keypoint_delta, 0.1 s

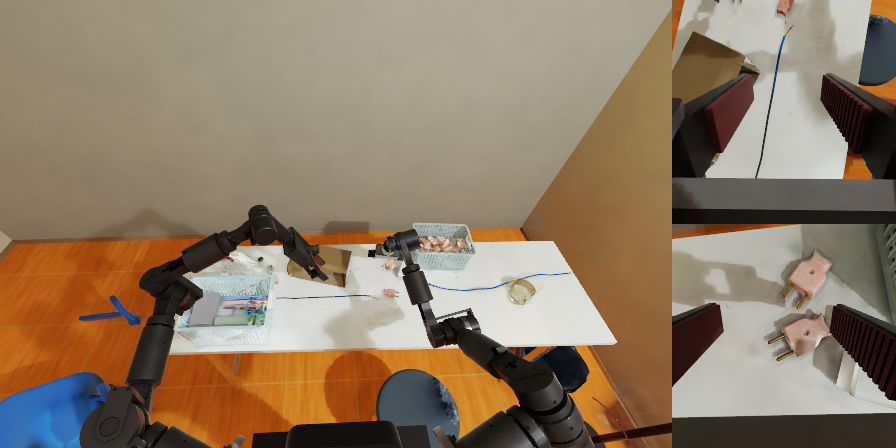R 225 1142 815, 10 88 47, 99 -3 -16, 82. L -44 924 604, 46 88 8, 21 -2 -98, 56. Camera 1198, 0 75 67, 100 0 0

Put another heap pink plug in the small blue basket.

R501504498519495515507494502 L499502502501499495501499504
